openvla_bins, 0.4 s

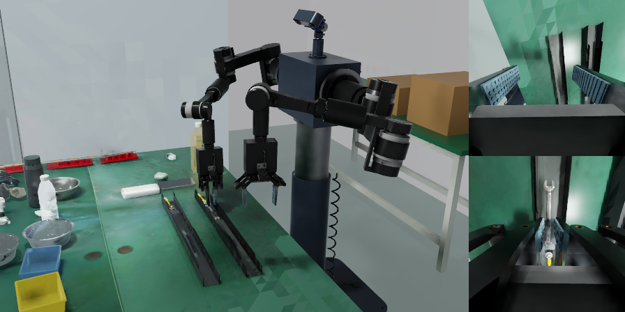R -86 171 1905, 3 97 23, -94 10 -32, 15. L 76 148 1531, 0 94 34, -99 6 -15, 83. Camera 859, 0 -94 -34

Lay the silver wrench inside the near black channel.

128 110 122 127 127 128 169 128 128 128 128 128 128 254
